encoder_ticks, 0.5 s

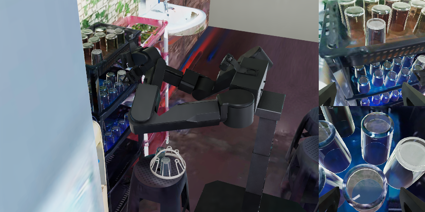R joints -47 12 15 -65 -18 -5 57, 690 -226 71, 79 4 -61, 5 -100 0, 66. L joints 84 -26 -64 108 53 55 -68, 550 67 365, 89 -27 -38, -29 -96 1, 71. Camera -167 1402 1137, 31 -76 -56, -93 -38 0
1515,2182,2215,1303,1843,1986,2696,66,3008,1751,1324,3275,2649,2678,1279,71

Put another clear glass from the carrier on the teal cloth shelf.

1584,2206,2196,1139,1842,1966,2726,68,3008,1751,1324,3275,2649,2678,1279,72
